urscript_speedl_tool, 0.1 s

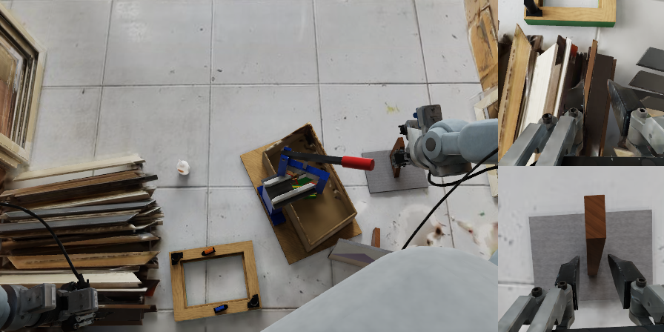R 374 1139 460, -2 97 25, 99 0 11, 30. L -292 1070 107, 49 86 9, 18 0 -98, 23. Camera 1190, 0 93 37, 100 0 0

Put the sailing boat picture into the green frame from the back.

speedl(in_tool([0.007, -0.008, 0.038, 0.00, 0.00, 0.00]), a=5) # right
rq_move(179) # right
speedl(in_tool([0.000, 0.000, 0.000, 0.00, 0.00, 0.00]), a=5) # left
rq_move(199) # left
